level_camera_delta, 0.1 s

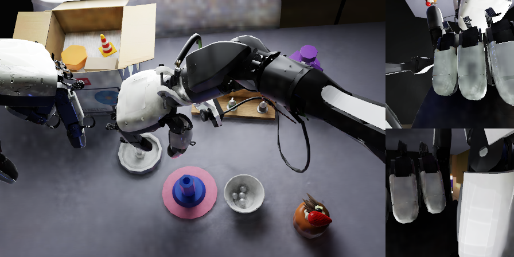R -103 618 295, -13 79 -60, 97 -2 -24, 27, tips 40 97 68, 43 44 73, 22 73 5, 37 71 -9, 48 71 -25. L -219 449 214, 40 56 -73, 79 19 58, 69, tips 42 -120 73, 42 -26 77, 22 -72 11, 34 -72 -3, 47 -70 -18. Camera 712, -7 88 47, 100 8 0

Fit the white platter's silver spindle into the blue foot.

R472509514507509500492t500498500i500502500l500500500 L500500500500500500506t500501500r500500500
